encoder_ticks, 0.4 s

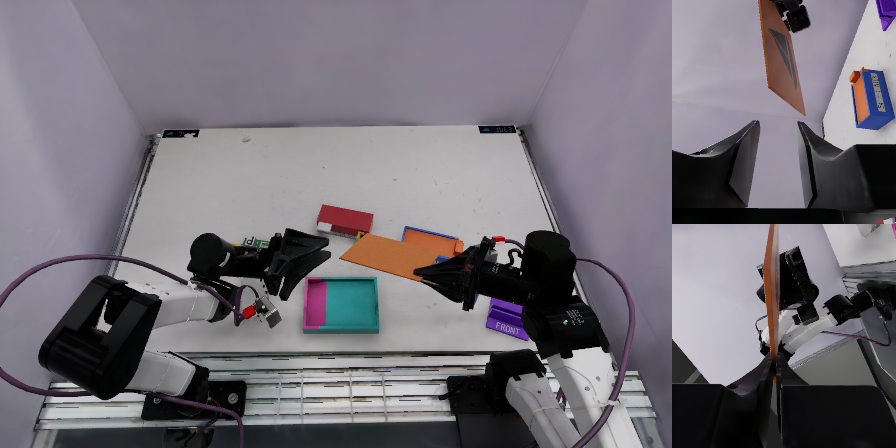R joints 6 27 33 -30 -54 97, 141 -128 273, 44 86 -25, -50 1 -87, 3. L joints -25 80 20 79 73 66, 207 39 238, -16 -98 9, -11 -7 -99, 36. Camera -172 7 881, 56 1 -83, -2 -100 -2
2122,2355,2418,1711,1433,3151,3,1769,2960,2275,2944,2882,2803,36

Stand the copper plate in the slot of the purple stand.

2122,2355,2418,1711,1434,3151,0,1716,2941,2331,2836,2838,2560,40
